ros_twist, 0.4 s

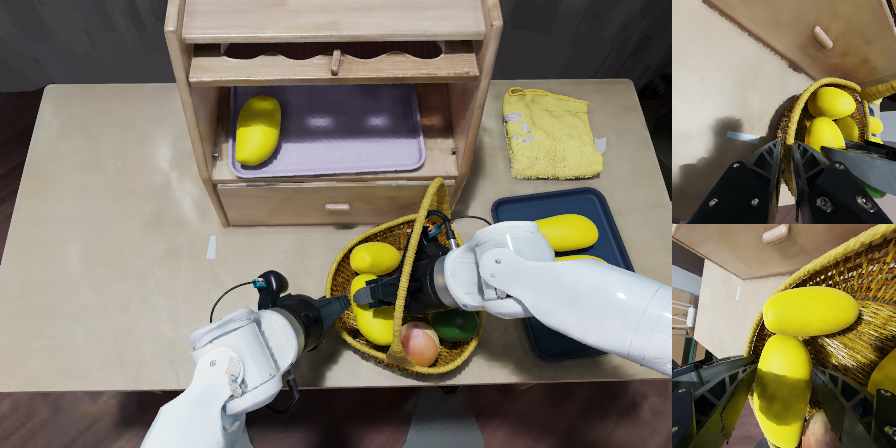R 371 -69 84, 10 61 -79, 23 -78 -58, 59. L 359 -1 78, 45 -42 -79, 24 -80 56, 11. Camera 149 1 870, 41 -1 -91, -1 -100 1

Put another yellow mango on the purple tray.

right_twist: {linear: {x: 0.000, y: -0.113, z: 0.155}, angular: {x: 0.29, y: 0.10, z: 0.02}}
right_gripper: {position: 0.042}
left_twist: {linear: {x: 0.000, y: 0.000, z: 0.000}, angular: {x: 0.00, y: 0.00, z: 0.00}}
left_gripper: {position: 0.000}
